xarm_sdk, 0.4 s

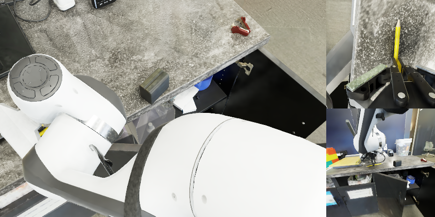R 768 382 19, 34 7 -94, 91 23 35, 7. Camera 373 320 679, 40 -23 -89, -50 -87 0
arm.set_servo_cartesian([768.2, 382.1, 19.3, 159.6, 0.7, 103.7])
arm.set_gripper_position(66)

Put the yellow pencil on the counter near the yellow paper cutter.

arm.set_servo_cartesian([779.5, 385.2, 12.7, 158.4, 0.5, 104.7])
arm.set_gripper_position(0)
